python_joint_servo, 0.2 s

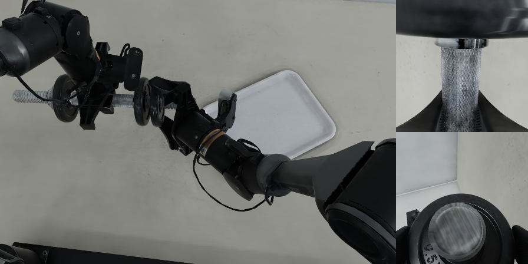R joints 52 114 -44 2 -52 101, 313 82 133, 62 75 -24, -31 -5 -95, 94. L joints -19 99 -68 -4 60 72, 311 185 120, 2 -6 -100, -100 -3 -2, 23. Camera 14 -17 708, 39 4 -92, 9 -100 0
right.servo_j([0.903, 1.984, -0.771, 0.037, -0.916, 1.771])
right.gripper.move(0.094)
left.servo_j([-0.332, 1.735, -1.180, -0.061, 1.040, 1.262])
left.gripper.move(0.023)

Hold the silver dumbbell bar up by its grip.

right.servo_j([0.920, 1.995, -0.800, 0.057, -0.892, 1.764])
right.gripper.move(0.052)
left.servo_j([-0.330, 1.683, -1.218, -0.060, 1.044, 1.263])
left.gripper.move(0.000)
